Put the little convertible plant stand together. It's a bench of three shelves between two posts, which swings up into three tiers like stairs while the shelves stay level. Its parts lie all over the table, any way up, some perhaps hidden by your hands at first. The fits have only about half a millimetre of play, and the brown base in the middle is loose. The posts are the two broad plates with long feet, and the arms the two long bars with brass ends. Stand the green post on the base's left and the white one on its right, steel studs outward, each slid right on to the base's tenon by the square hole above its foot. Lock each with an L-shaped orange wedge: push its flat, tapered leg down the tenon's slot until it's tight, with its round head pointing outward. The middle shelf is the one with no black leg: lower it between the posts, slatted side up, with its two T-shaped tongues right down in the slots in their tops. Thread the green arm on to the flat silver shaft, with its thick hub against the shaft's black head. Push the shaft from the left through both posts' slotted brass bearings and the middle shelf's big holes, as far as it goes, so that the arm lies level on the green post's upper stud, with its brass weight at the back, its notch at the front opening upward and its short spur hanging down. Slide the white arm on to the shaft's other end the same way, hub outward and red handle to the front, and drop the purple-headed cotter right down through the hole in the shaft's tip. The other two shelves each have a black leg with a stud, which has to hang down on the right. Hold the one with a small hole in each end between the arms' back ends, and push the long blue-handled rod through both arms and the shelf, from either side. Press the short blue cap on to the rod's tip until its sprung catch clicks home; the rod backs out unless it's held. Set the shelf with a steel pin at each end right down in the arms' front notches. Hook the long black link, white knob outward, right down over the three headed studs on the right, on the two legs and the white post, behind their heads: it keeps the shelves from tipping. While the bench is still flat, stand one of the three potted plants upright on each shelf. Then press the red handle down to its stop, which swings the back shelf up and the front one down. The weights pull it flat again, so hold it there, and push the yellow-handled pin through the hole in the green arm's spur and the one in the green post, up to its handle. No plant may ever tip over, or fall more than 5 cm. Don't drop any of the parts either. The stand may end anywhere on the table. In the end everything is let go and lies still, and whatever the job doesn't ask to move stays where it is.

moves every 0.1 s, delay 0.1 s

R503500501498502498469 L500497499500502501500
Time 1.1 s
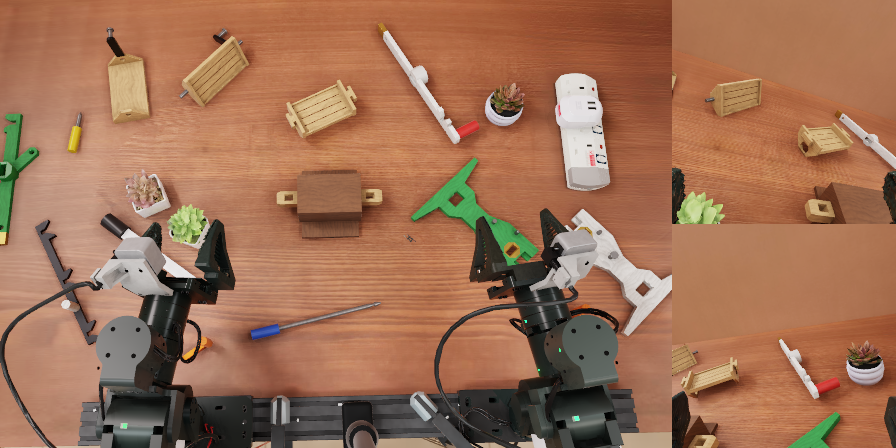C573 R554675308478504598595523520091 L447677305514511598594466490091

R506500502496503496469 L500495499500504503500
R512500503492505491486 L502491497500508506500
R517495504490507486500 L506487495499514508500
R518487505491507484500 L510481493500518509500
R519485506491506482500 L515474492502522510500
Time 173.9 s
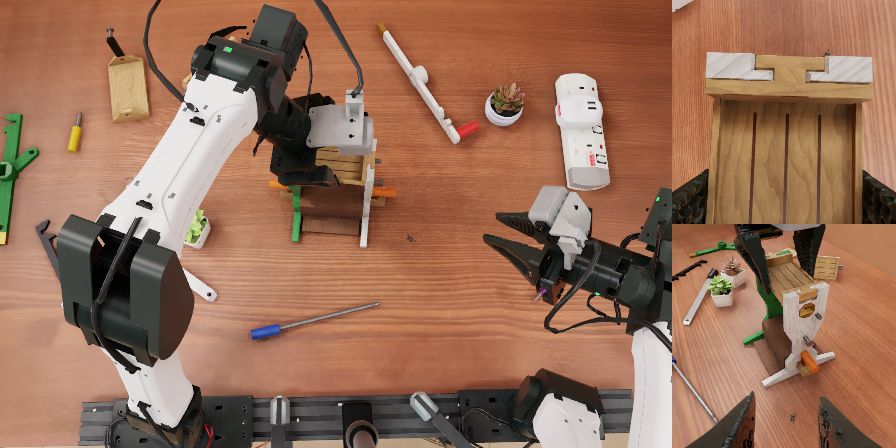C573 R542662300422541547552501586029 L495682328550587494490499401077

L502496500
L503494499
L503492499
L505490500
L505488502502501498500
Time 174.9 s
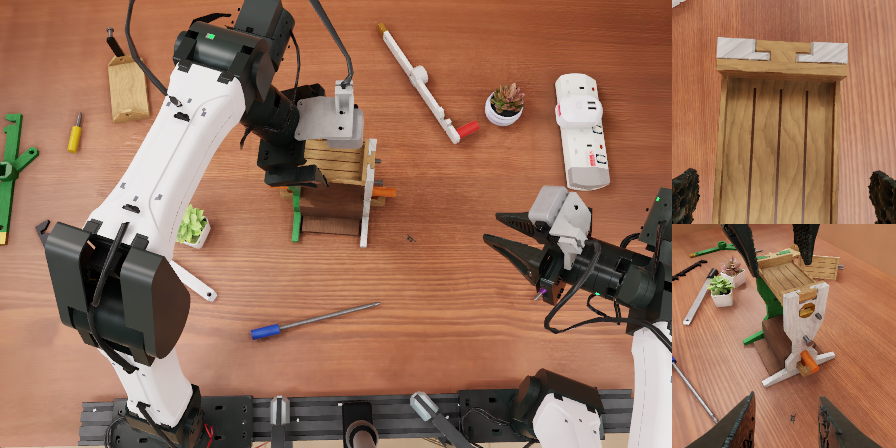C573 R542662300422541547552501586029 L487671329549587495493498400077

L467482509502492497500
L464487502501490497500
L476487497501493497500
L475493496502492498500
L471503496500489498500
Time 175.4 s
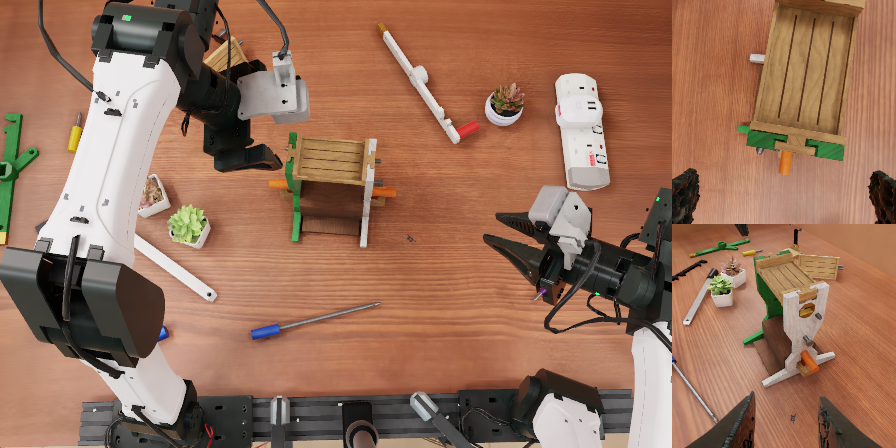C573 R542662300422541547552501586029 L475667330550587502504500400077

L463509498499486499500
L460509499499484499500
L461509499499483499500
L463508498499483499500
L462508498499483499500
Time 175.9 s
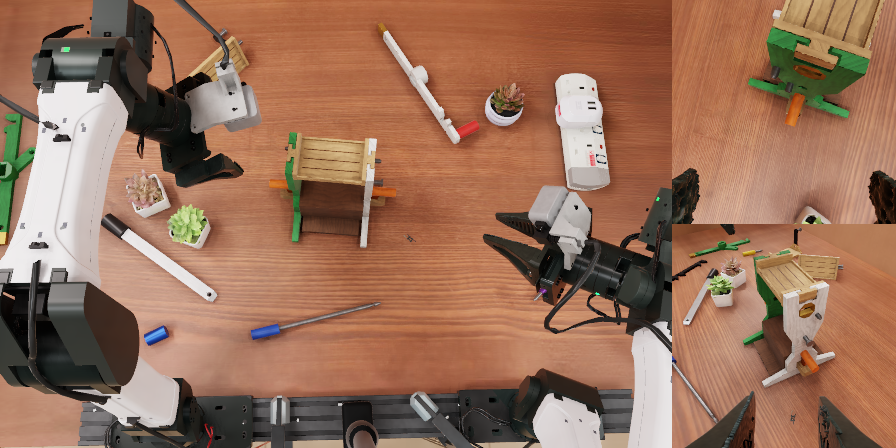C573 R542662300422541547552501586029 L458671330548586513525501403077

L461508498499483499500
L462509499499483499500
L462509499499483499500
L461510499498483499500
L462509499498483500500
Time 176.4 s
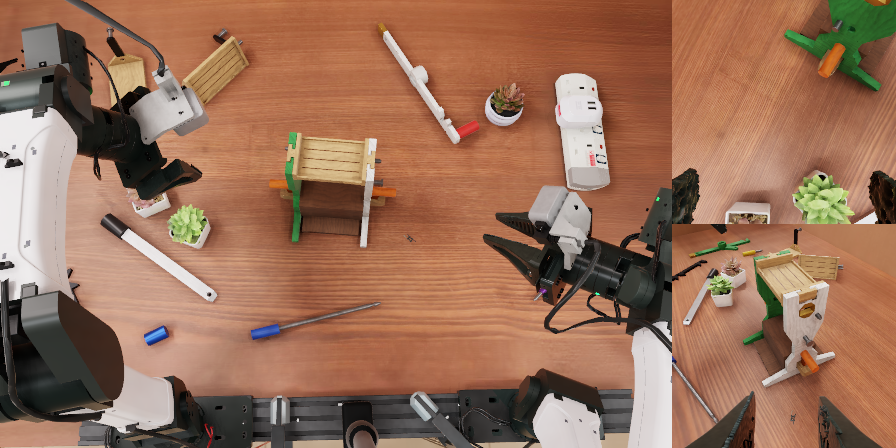C573 R542662300422541547552501586029 L441675330545586524546501411077

L461510499499483500500
L460510498499482500500
L461509498499483499500
L462512498497483499500
L462516499497483498500
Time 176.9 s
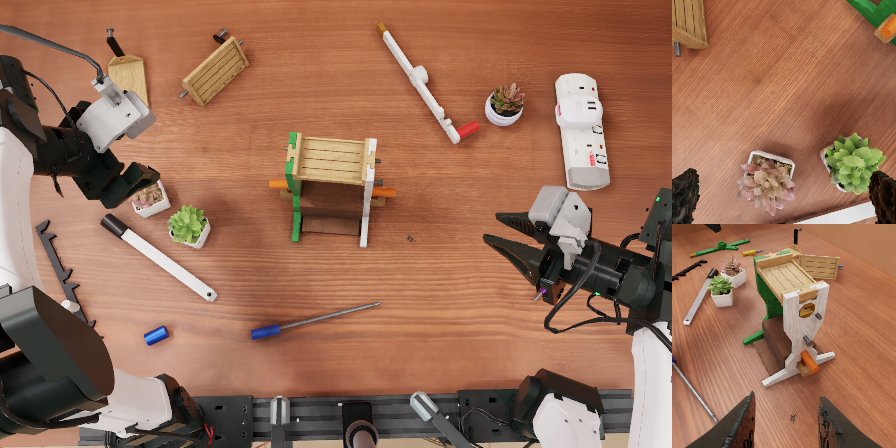C573 R542662300422541547552501586029 L425679330537586534565502424077

L461521499495483498500
L474519499495488497500
L473520499495487497500
L468520499496485497500
L462520498496483497500
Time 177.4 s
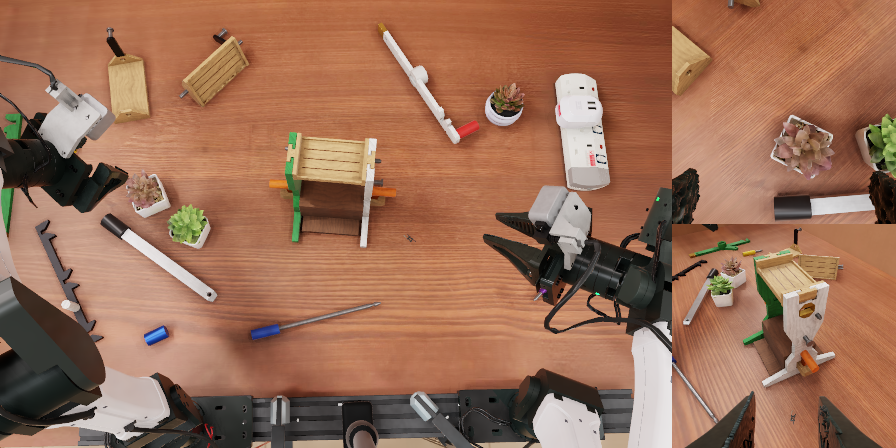C573 R542662300422541547552501586029 L411682330530586541578503438077

L459520499495483497500
L459518501496483497500
L456515504498482499500
L454512504499482499500
L453511504499481499500
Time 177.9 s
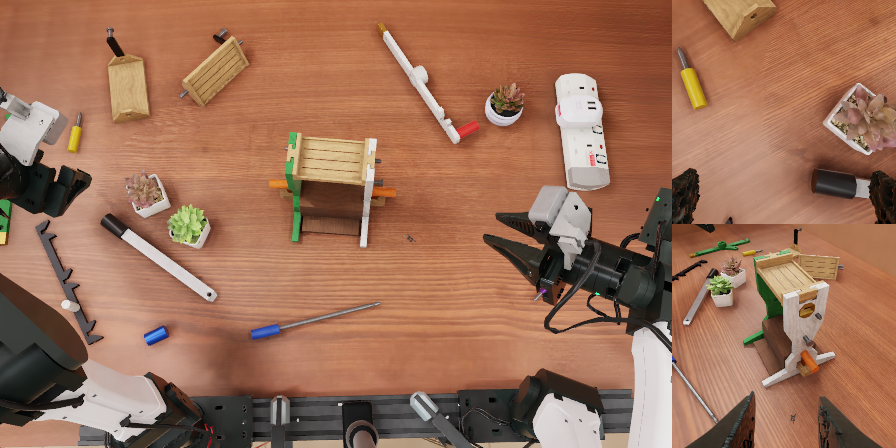C573 R542662300422541547552501586029 L394688329521587545590501456077

L454512504499482499500
L453512504499481499500
L453512504499481499500
L453512504499481499500
L453514503499481499500
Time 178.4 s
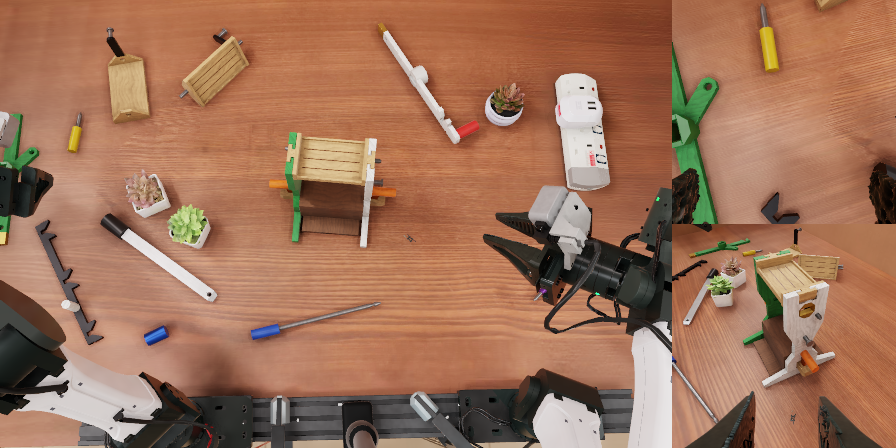C573 R542662300422541547552501586029 L377693329511587549598501478077

L452515503499481499500
L453516503499481498500
L462524510499485498500
L472530517499488499500
L481533520498491498500
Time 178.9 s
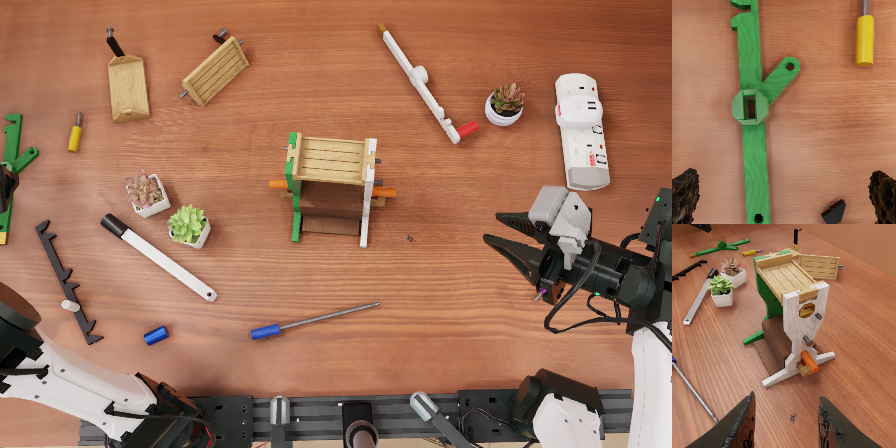C573 R542662300422541547552501586029 L362700331500586551600501497077

L487527516498493498500
L491522516499496499500
L495518517
L497518516
L497516514
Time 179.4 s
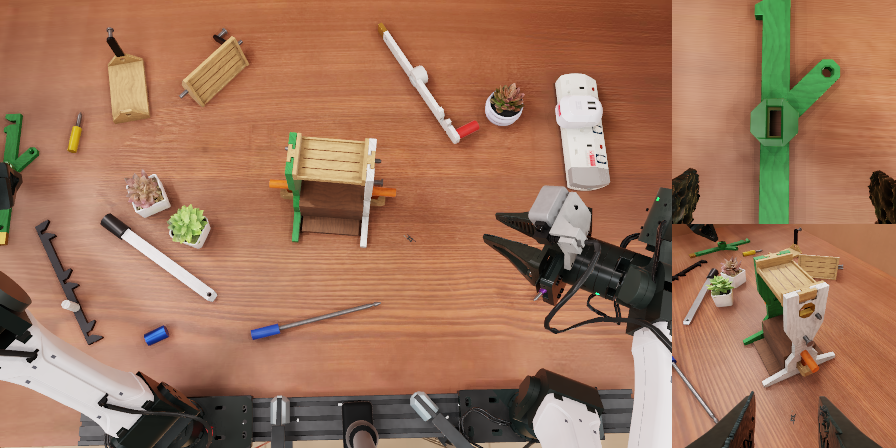C573 R542662300422541547552501586029 L359709334499587549600500503077

L496504508500498500500
L494493503501498502500
L494491503501498502500
L494491503
L495491504
L496491505
L496491505
L496491505
L495491504
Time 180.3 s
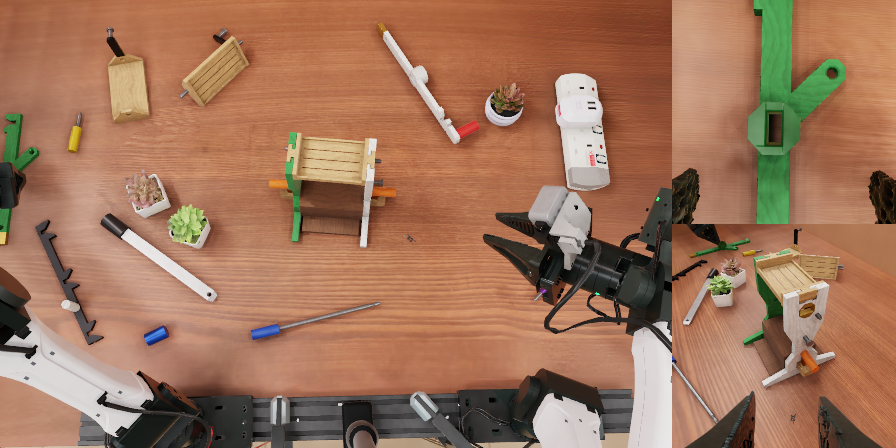C573 R542662300422541547552501586029 L359710335498587549600500504077

L495491504
L497493503
L499496502
L500498501
hold
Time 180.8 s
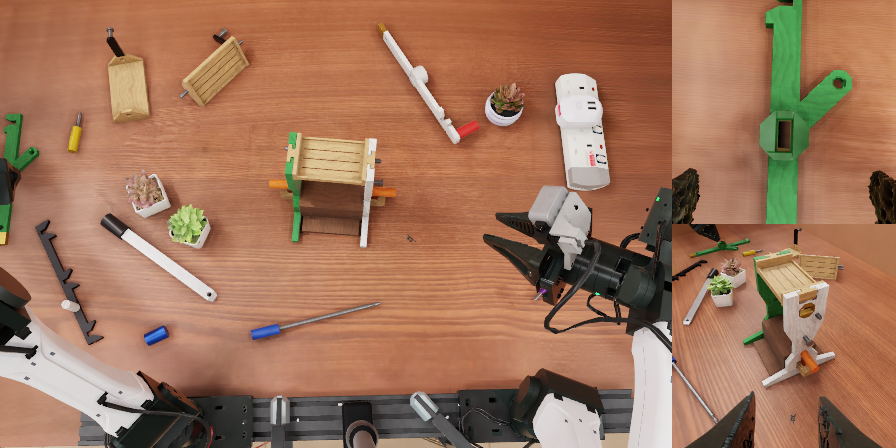C573 R542662300422541547552501586029 L357708335497587550600501505077

hold
hold
L500502502500500500479
L500505503500500500479
L500507504500500500489
L500510505
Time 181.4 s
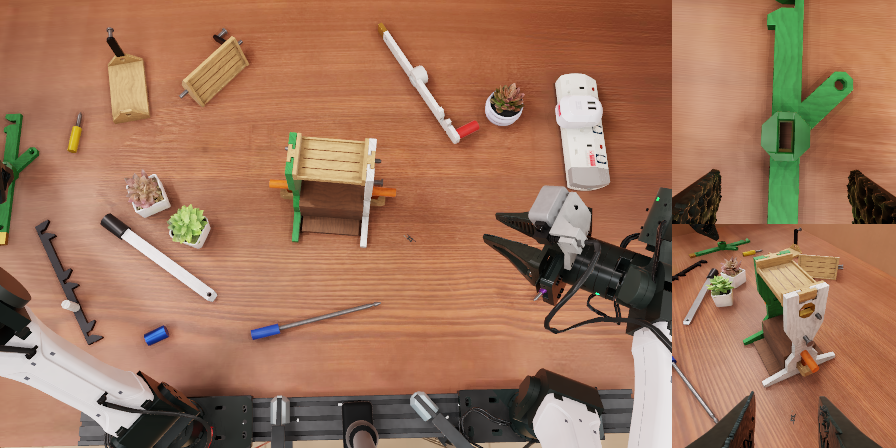C573 R542662300422541547552501586029 L357708335496587550600501505057

L500513506
L501516507
L502519507
L502523506
L503526505498501497500
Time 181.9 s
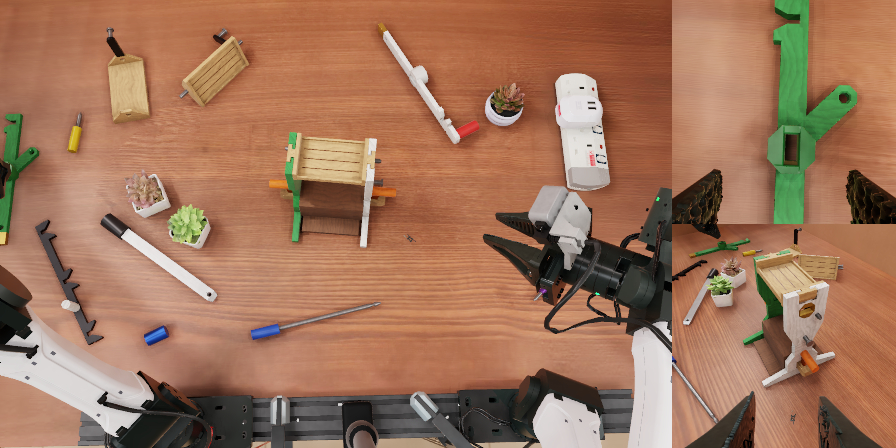C573 R542662300422541547552501586029 L356707338494585552600504505056

L503528504498500497500
L504529504498500496500
L505530504497501496500
L506532503497501496500
L505530503497501496500
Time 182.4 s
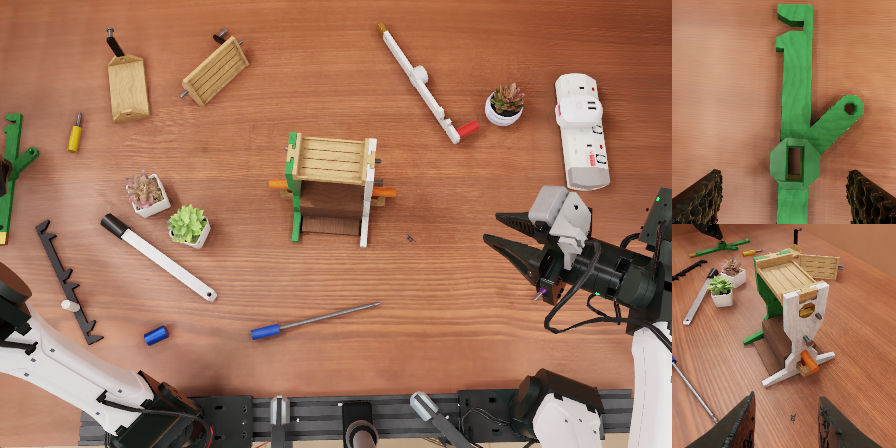C573 R542662300422541547552501586029 L356709339494585553600504506056

L505529503497501496500
L505530504497501496500
L505528503497501497500
L505525502497500497500
L504523501497500497500
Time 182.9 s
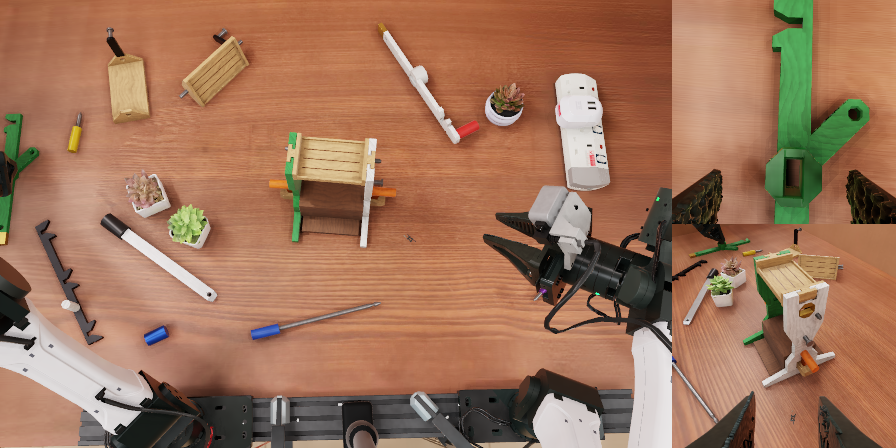C573 R542662300422541547552501586029 L356712341494585552600503505056

L504523500497500497500
L504522500497501497500
L504523500497501497500
L504519499498501497500
L503511499
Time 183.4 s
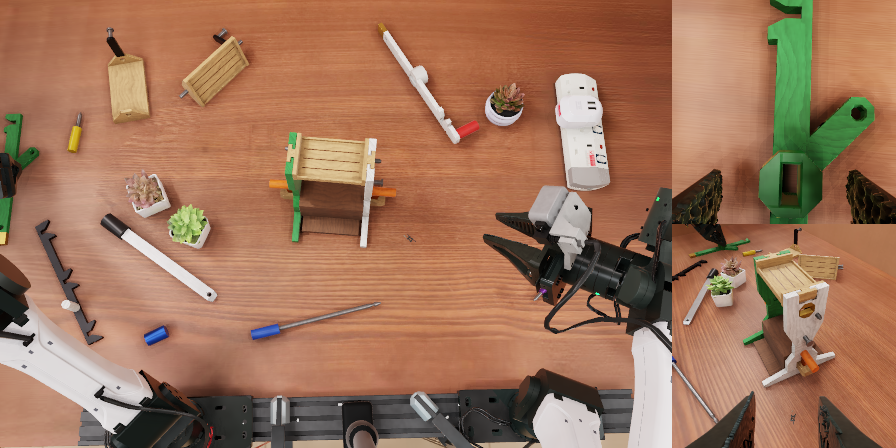C573 R542662300422541547552501586029 L357716341496586551600501505056

L502504500
L502502499
L502502499
L502502499
L502502499
L502502499
L502502499
L502502499
L502502499
L502502499
L501502499
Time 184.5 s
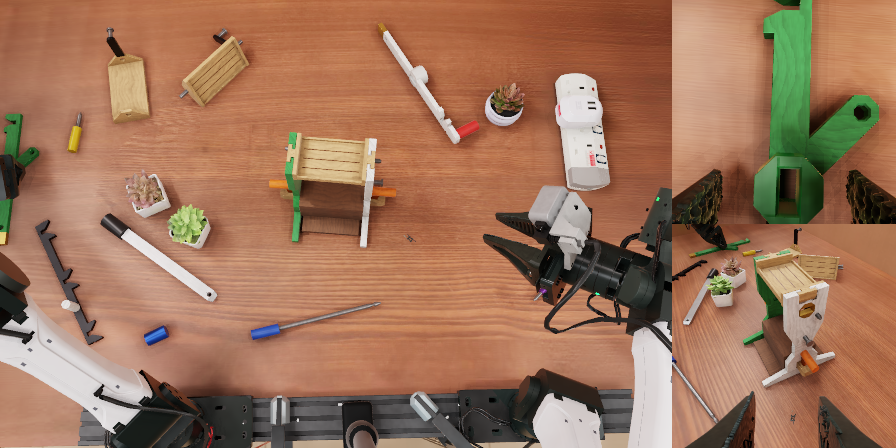C573 R542662300422541547552501586029 L357717341497586551600501505056

L501503499
L501502499
L501502499
hold
hold
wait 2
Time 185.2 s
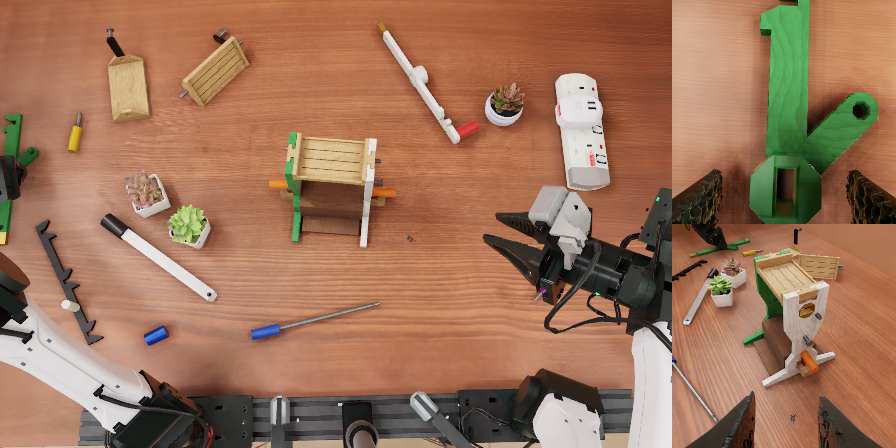C573 R542662300422541547552501586029 L357717341497586551600500505056

L500499500500500500460
L500500500500500500460
L500499500500500500466
L500500499499500500472
L500500499499500500471
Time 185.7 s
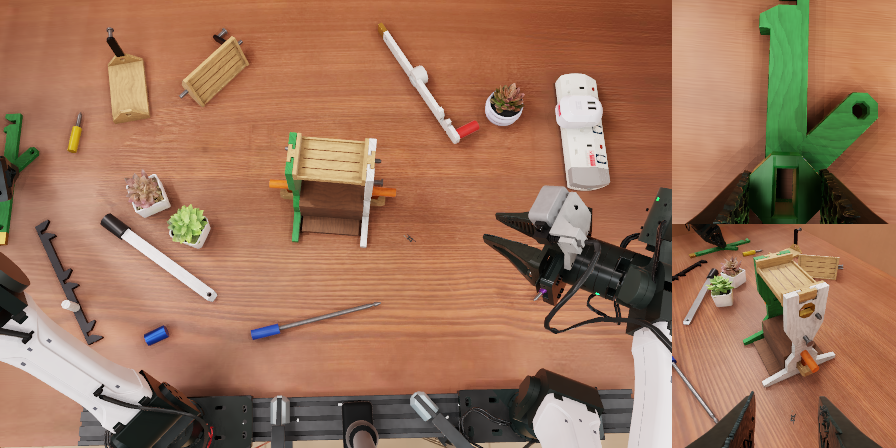C573 R542662300422541547552501586029 L357717341497586551600500505029

L500499500500500500471
L500499500
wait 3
L499499500
hold
L499489501
L499479501
L497469502
L495461503502500503490
L493463505504500505490
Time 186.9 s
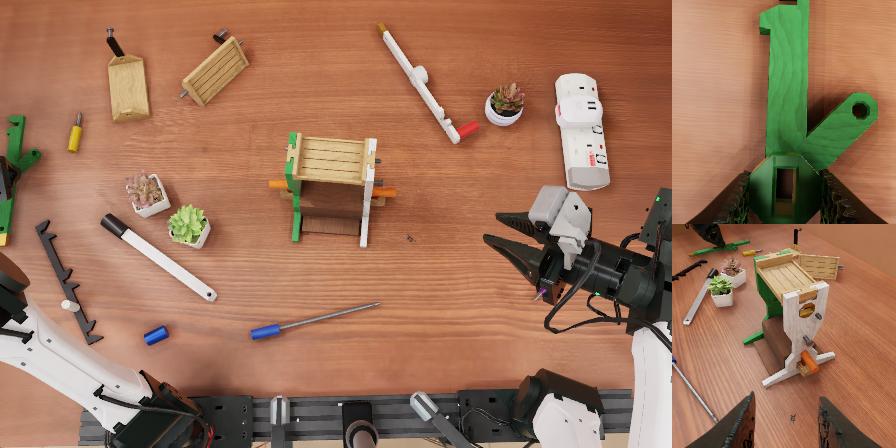C573 R542662300422541547552501586029 L359716339502588547600495505029

L491466507505499506490
L489467508506499507490
L489467508506499507490
L489468508506499507490
L489468508506499506490
L490472507505500506490
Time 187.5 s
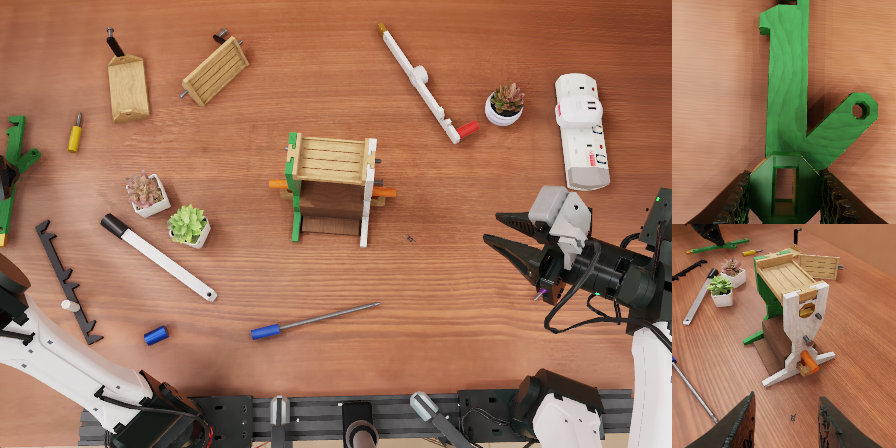C573 R542662300422541547552501586029 L359712339500587549600497505029

L492482506503500504490
L496493502
hold
L500503498
L501503499
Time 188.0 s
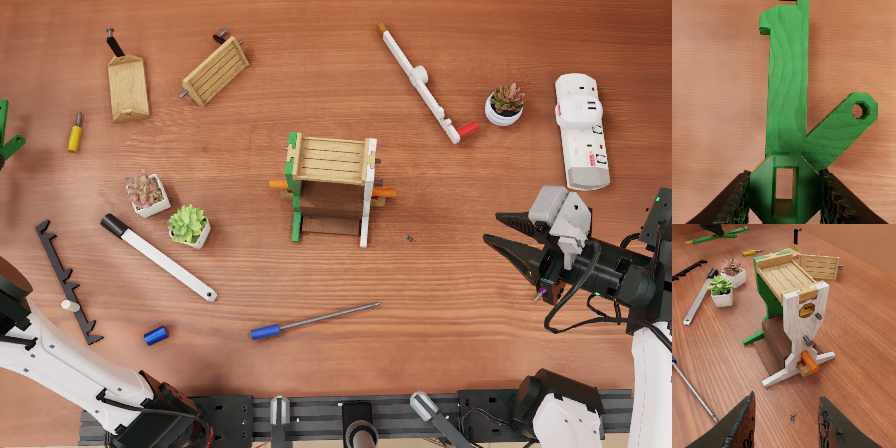C573 R542662300422541547552501586029 L357707341497586552600501505029

L501503499
L500503499
L500503499
L500503500
L500503500
L500502500
L500502500
L500502500
L500502500
L500502500
L500502500
L501503500
L500503500
R499504499499499500511 L500502500
R498507498497499500511 L500501500
R493507499498498499506 L507493499499499498490
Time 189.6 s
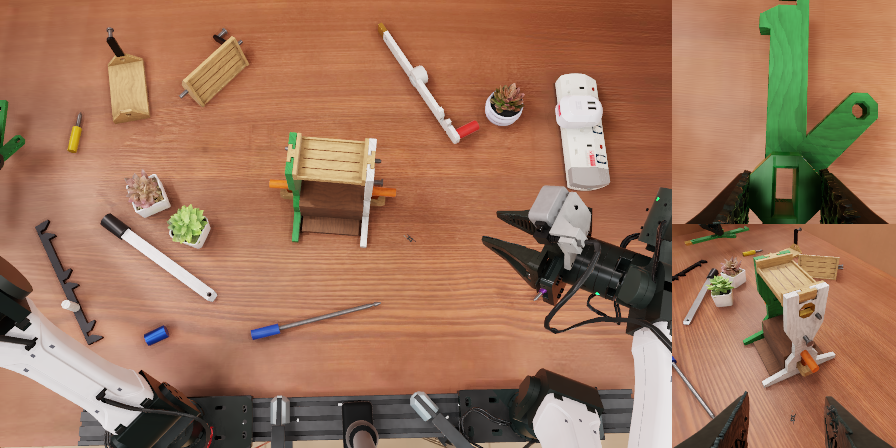C573 R542662300422541547552501586039 L357706341497586551600501505029

R488506499500497499500 L512485499498498496490
R483505500501497499500 L522476498497495494490
R481503500500498500500 L529466500497493493490
R480503500499499501500 L535459500497492493490
R487506499496501502500 L521462504501493497490
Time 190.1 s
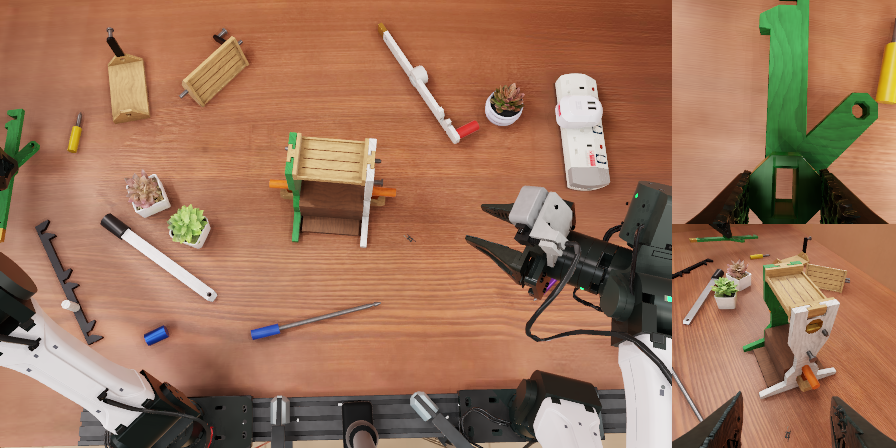C573 R535661301419538545545491589040 L367704338506591542599489509029

R486507499496501502500 L522469501500492496490
R483505502499500501500 L530477494496490492490
R479504502500499501500 L538481491494490490490
R478505502500500501500 L542479493495489490490
R478506503500500501500 L544479491495488489490
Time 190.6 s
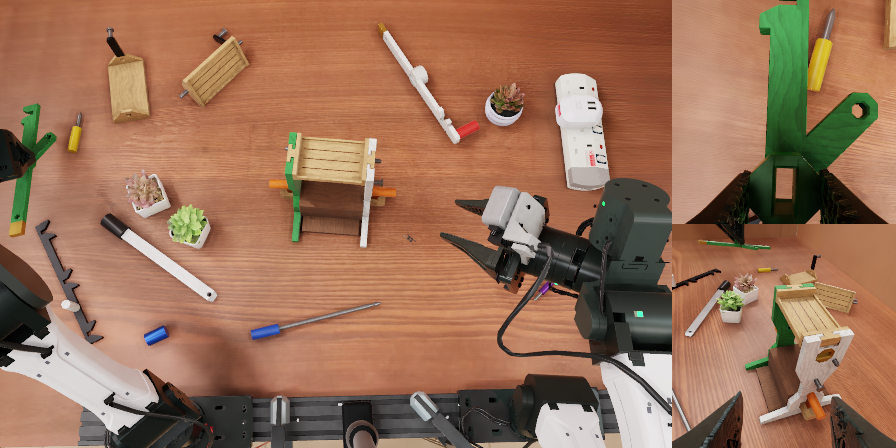C573 R527659302416534543541486590040 L378696337512592538596481518029

R477505504500500501500 L547482489493488487490
R486507504 L535489491495490489490
R483507505499502500500 L535490491495490489490
R478506506502501501500 L540489488493489487490
R472505506504499501500 L549485488492489486490
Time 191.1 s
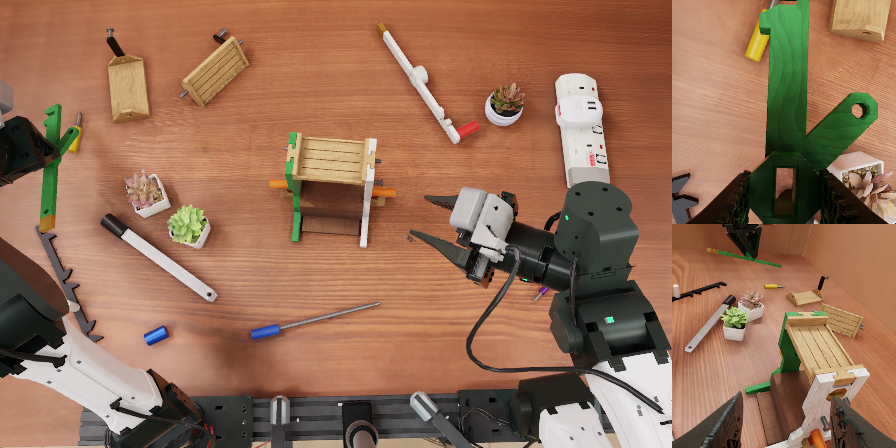C573 R517656303413527541536478591040 L391691334519593530591471531029

R470506507503500500500 L551482490494489486490
R467506509504500500500 L551482489494488485490
R467506510504500500500 L549484488493487485490
R467502510506500500500 L548486488492487485490
R465498511507500501500 L548487488492488484490
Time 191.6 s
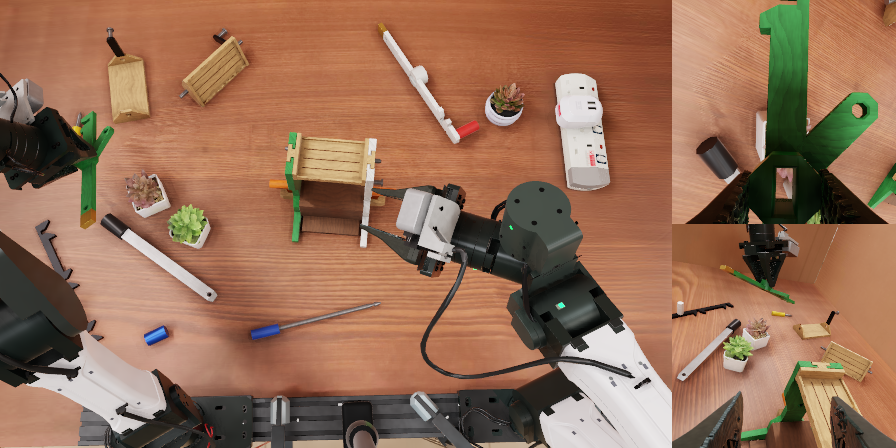C573 R502655304409521535528470591040 L408684332530592524582462544029

R464491512509500501500 L547486488492488484490
R475490511507501501500 L536489490494490488490
R473488513508502501500 L538488489494490487490
R466488513509501502500 L543488487492489486490
R460492513509500501500 L548487485491489485490
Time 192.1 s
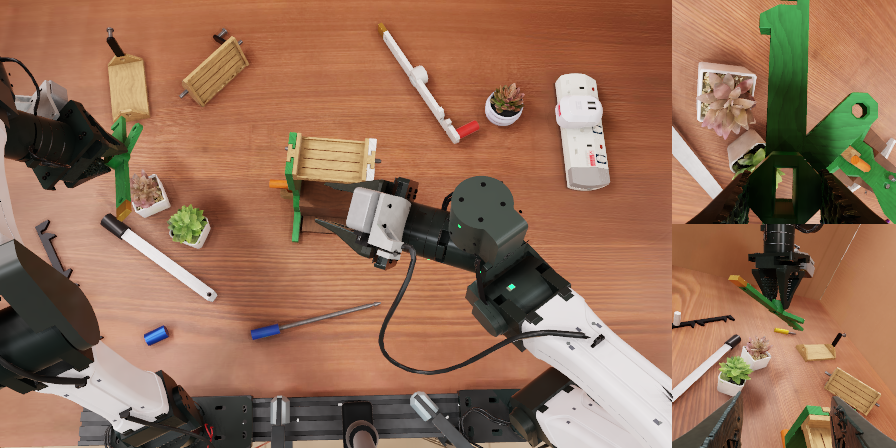C573 R488655306407517532524462590040 L422680329540590520571456555029

R468495512507501501500 L550485486491488484490
R475494511506502501500 L550484485490487483490
R480493509506502501500 L549485485490487483490
R488490508505503502500 L550485485489487483490
R495488506505503502500 L550485485489487483490
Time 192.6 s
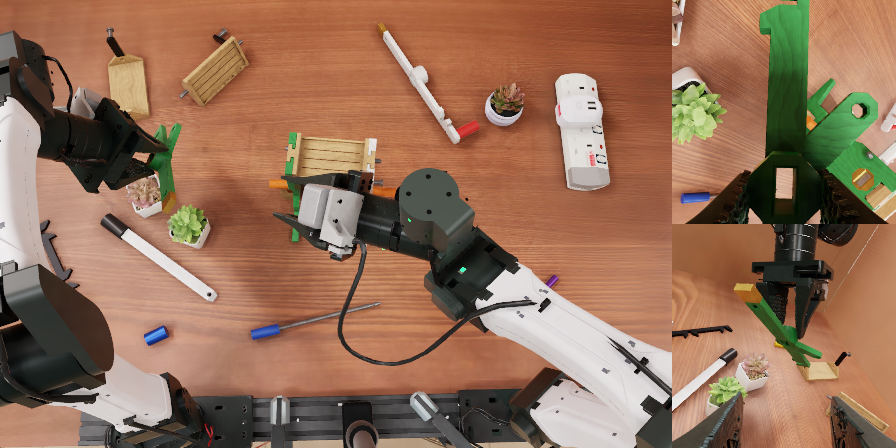C573 R478656309406516531522459588040 L439674327551584518557452567029

R499485506504503502500 L549486485489487483490
R499486505504502502500 L547486484488487483490
R499486505504502502500 L543487485489488484490
R499488504504502502500 L538489486489489485490
R499488504504502502500 L532491487490491487490
